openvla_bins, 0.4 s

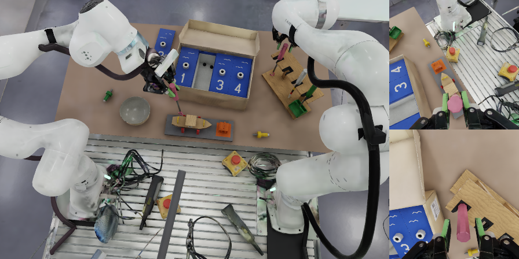R 345 -317 1149, -1 37 93, 95 30 -11, 41. L -69 -126 963, 56 54 63, -49 83 -28, 19. Camera 1162, 1 -37 -93

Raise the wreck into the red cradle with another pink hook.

128 116 97 128 128 128 124 128 128 128 128 128 128 1
